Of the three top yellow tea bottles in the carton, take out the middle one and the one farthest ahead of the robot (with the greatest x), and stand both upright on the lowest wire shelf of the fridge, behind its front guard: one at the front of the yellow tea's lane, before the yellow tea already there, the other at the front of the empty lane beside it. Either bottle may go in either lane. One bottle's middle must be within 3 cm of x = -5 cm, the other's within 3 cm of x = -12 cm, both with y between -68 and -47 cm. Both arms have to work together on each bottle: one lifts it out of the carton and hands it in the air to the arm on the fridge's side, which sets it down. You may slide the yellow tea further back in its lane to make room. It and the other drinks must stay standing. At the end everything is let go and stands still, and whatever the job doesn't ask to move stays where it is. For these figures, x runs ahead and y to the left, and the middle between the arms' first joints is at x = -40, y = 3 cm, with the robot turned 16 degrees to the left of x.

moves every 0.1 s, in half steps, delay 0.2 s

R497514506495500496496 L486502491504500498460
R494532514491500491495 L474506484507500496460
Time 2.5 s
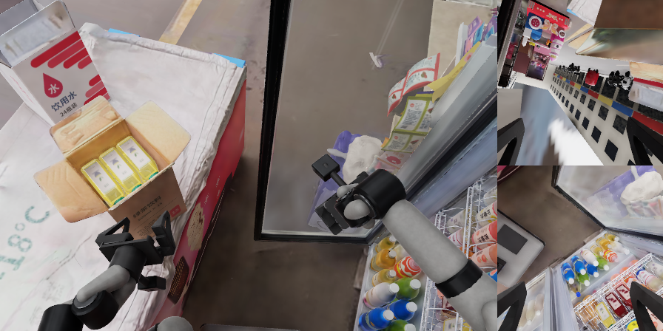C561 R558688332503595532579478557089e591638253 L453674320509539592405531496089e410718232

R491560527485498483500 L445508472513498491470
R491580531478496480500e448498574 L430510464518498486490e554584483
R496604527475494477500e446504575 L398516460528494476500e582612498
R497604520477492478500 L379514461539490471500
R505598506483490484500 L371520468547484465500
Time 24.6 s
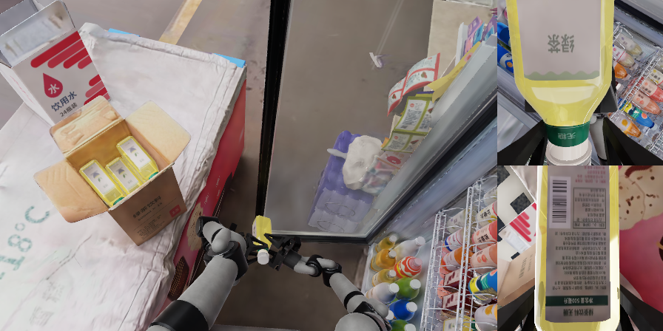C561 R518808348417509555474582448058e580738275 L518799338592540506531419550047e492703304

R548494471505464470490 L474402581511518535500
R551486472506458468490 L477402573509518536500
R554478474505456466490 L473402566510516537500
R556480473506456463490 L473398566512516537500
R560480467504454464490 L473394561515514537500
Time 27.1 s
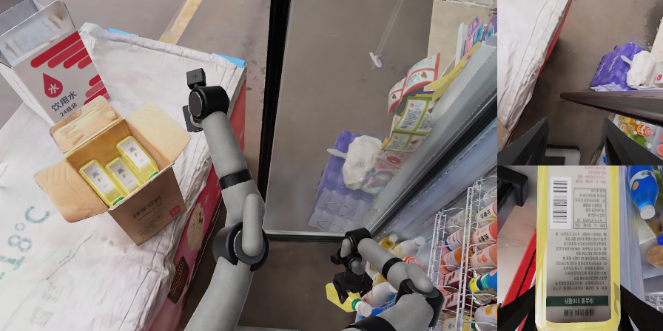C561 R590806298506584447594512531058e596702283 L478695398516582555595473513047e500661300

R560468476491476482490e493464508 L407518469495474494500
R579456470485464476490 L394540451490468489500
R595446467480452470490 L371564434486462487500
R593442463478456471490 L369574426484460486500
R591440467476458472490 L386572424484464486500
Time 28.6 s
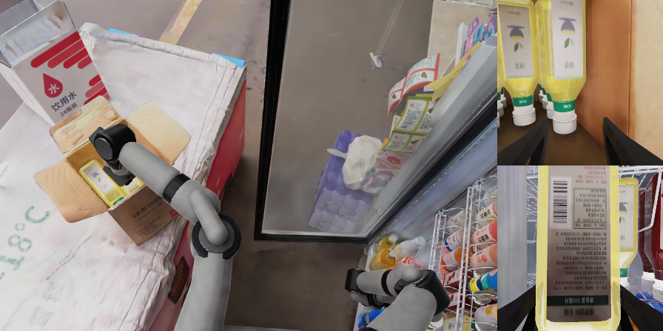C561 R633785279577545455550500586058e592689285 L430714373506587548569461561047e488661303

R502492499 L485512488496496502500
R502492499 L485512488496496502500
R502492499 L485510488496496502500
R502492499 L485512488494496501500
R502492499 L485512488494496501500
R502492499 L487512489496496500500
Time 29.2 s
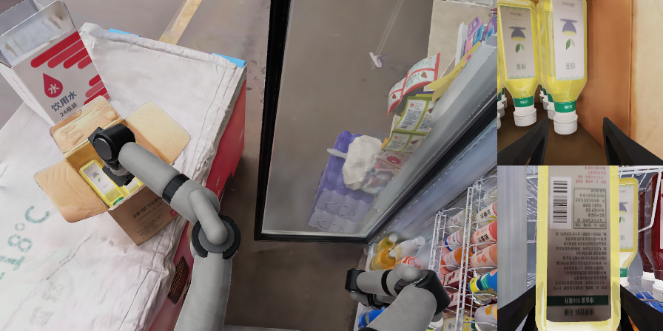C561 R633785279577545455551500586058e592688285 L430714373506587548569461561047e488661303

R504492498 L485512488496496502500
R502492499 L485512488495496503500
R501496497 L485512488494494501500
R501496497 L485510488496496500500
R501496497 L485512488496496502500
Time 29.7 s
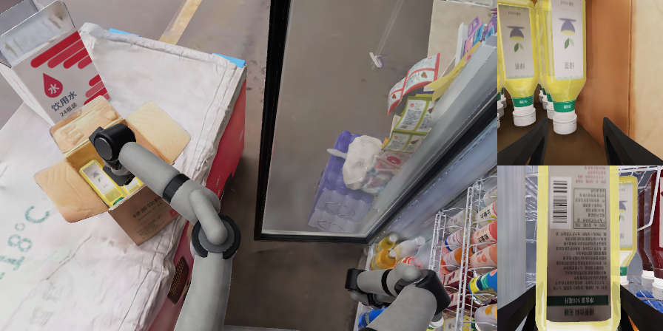C561 R634784279577545455551500586058e592688285 L430714373507587548569461561047e488661303

L485510488496496502500
L485512488495496503500
L485510488495496503500
L486512489496496502500
R515498490495498491490 L485528485490498498500
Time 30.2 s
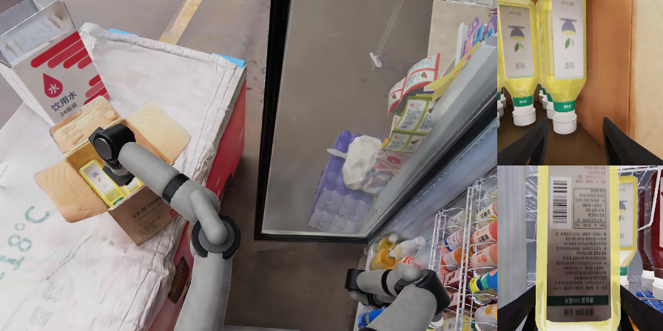C561 R633784279577545455551500586058e592689285 L430714373506587548569461561047e487661303

R528500481491498487490 L485542483484500495500
R544506473485498479490 L491572482478502489500
R547510465482500473490 L488592477474502484500
R546516467483498475490 L499594480474502484500e440522515
R542524472485498479490 L503582485477502487500e445520511
R539528475490500485490 L500562491483502493500
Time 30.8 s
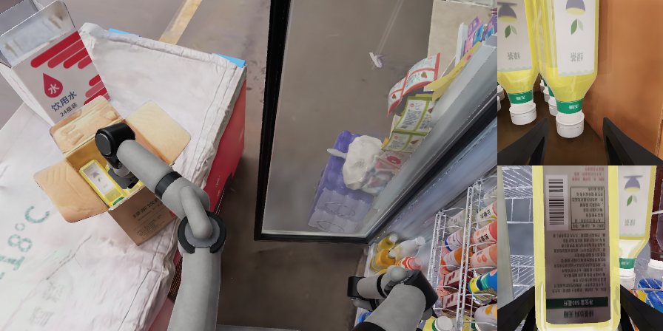C561 R641785274583527452550501587058e589697286 L433725372516591537569463562047e481664305

R524536485496500493490 L496554493489500497500
R520538487500498500490 L494556492490498498500
R521534489503498505490 L496554493491498500500
R528518488508500512490 L497550495492498502500
R531504486513500516490 L495548494492498502500e488514502
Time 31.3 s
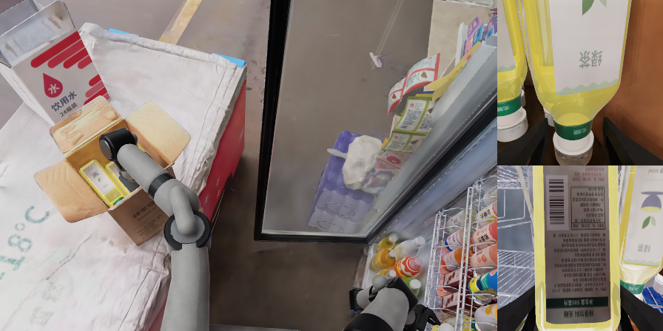C561 R648793270585518451549502587058e586709285 L436738374524592530568462563047e475668307

R532494483514502518490e556448469 L493534490493498504500e487500497
R534492483514502518490e554448465 L488516490495498503500
R536496482514502518490 L481504490
R536500482513502516490 L481504490
R529506487512500514490 L483506489
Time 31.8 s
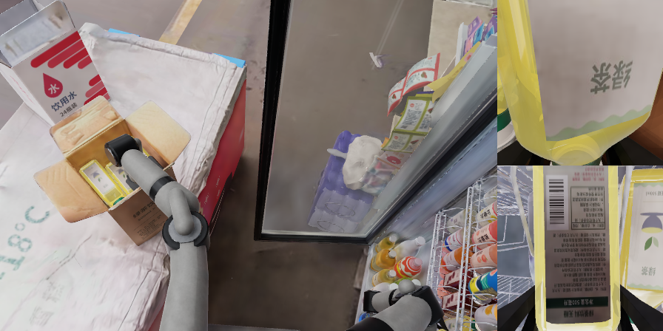C561 R653795267581537454549502587058e595702279 L439745374525593527568463563047e474671308

R523508493511500512490 L483508489
R514504497508500507490 L483508489
R507502501e512496485 L483508489e489494497
Re508500489 L484508490e489494497
L481504490
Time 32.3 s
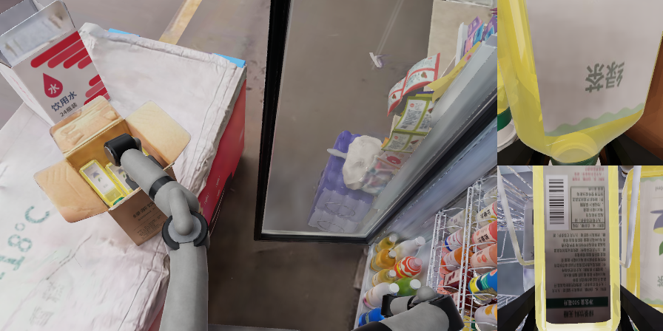C561 R658796264576548456550500587058e600696275 L439744374525593527568463563047e473670308

L481504490
L482506491
L483508489
L480508488495498503500
R501504497 L483508489
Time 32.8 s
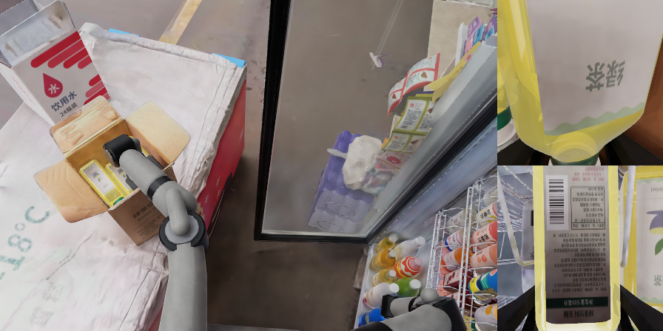C561 R658796264576548457549500587058e601696274 L439744374525593527568463563047e473669307

L483510489
L483510489497496504500
L482510487497496504500
L483508489496496502500
L486510489
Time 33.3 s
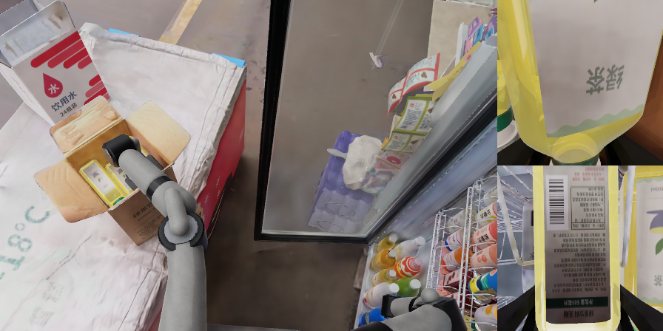C561 R658796264576548457550499587058e601696274 L438744374524593528568463563047e472669307

L485510488495498503500
L489510488
L489510488
L487510489
L487510489
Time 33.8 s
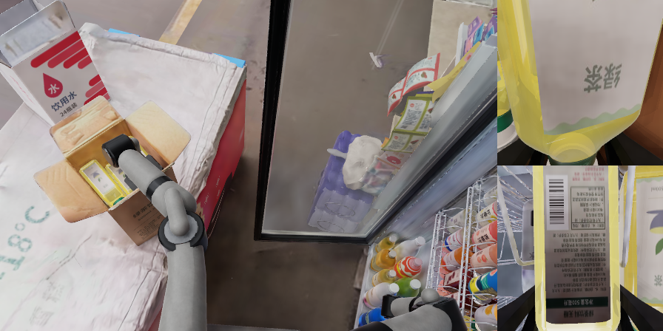C561 R658796264576548457550499587058e601696274 L438744375525593528568463563047e472669307

R501498502500500500514 L486512487495498503460
R501498502500500500511 L486512487495498503460
R500500500499500498510 L487510489496496502460
L487510489496496502460
R496502500 L482510487495496503460
R496502500 L484510486495498503490
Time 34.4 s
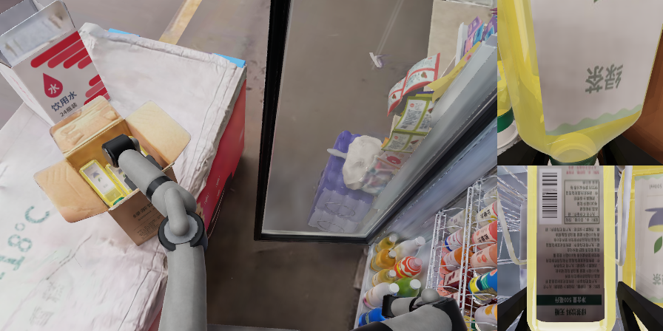C561 R659796264577548457549499587067e601696274 L438744374524593528568463563042e472669307

R496502500 L485510488495498503490
R494504501 L486510489
R482494509 L483496484
R468486517 L478480480
R449480524 L472462476499496503490
R440476528 L468448481503494505490
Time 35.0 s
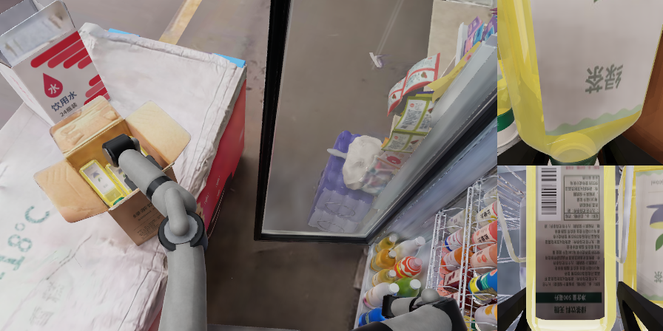C561 R658795265577547457549499587067e601695274 L438743374524593527569464563042e472669307

R422474540 L467440483504494507490
R407470546 L468440485504494507490
R392498544506514511500 L472436485505494509490
R387526538513526516500 L468432483505492513462
R425526521509518513500e497514508 L475456486502494512463e521486493
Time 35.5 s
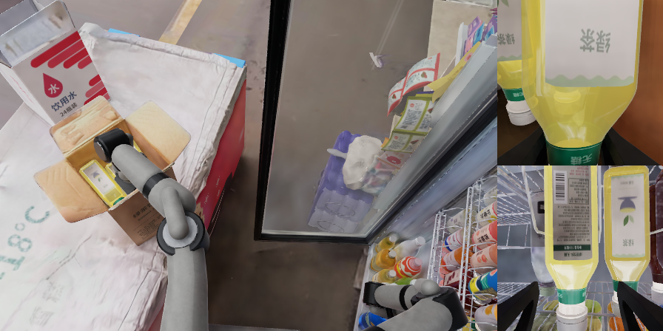C561 R644787274577548457550497587067e599690277 L434732370521594528569465564039e474662304

R467514492499504507500e499508503 L488480495501498506466e515502503
R458528492506522512500 L494480497503496514467
R457526500508522512500e504514498 L486486491501494515467e536504500
R479512499503508505500e500508500 L487486496501496511490e519504502
R490504489e498502501 L491494500e505508504
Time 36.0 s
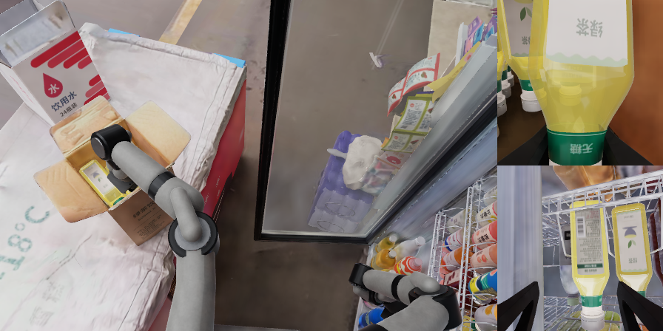C561 R629792280565559451563494577067e599692279 L432724368512594532568469566034e480660303

R458526501508522512500 L483478493503492514490
R457524504510522511500e504514498 L482480491503494514490e531510500
R479512498503510505500e500506500 L487486496501498511490e517510502
R452522507506522512500 L490478498505496518490
R452522511506522512500e497512506 L486480494504494516490e531512500
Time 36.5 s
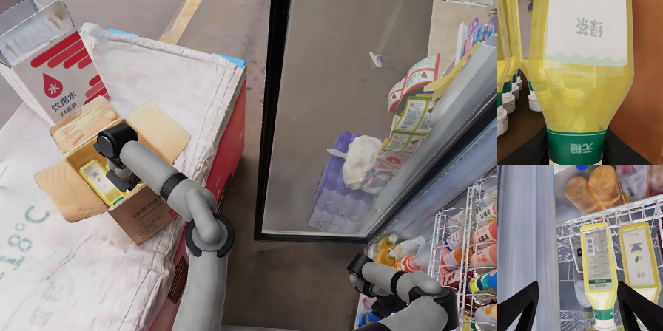C561 R624796283557565449571492570067e599694279 L431720368505594534569472567034e487661303

R432532521511530517500 L487460497507494523490
R409540529515542524500 L490442507513492525490
R392544544518550531500 L486422512517490529490
R431528520508528520500e486510516 L490442512514496518490e526496489
R433526519507528521500e482506518 L504454521509502513490e512488489
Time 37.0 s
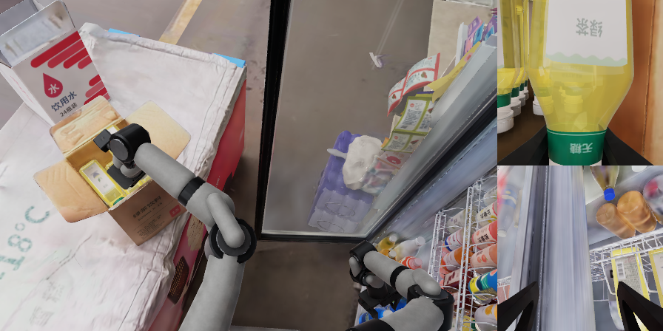C561 R610802289532577444589497546067e599698280 L431712369490590542569476568034e495664302

R449516515504522516500e489506513 L500474513503502510490e505496497
R429518537509530522500 L508448528509506513490
R441514521506522517500e493508508 L501456520507504510490e504498500
R430518530507530523500 L526460536507512510490
R448512513503522519500e494510505 L517478525504510507490e500498500
